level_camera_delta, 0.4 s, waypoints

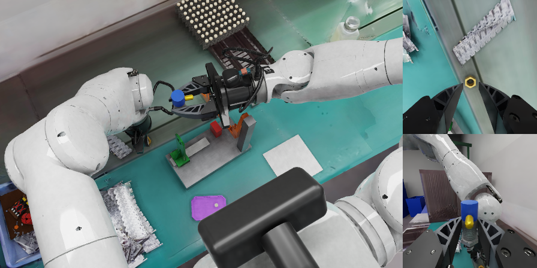R -48 769 357, -97 2 -24, -24 1 97, 24. L -159 1025 382, 0 100 -1, -15 1 99, 40. Camera 1071, 0 93 36, 100 0 0

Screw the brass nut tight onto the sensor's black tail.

R506514501551488492476 L509527501500501499501
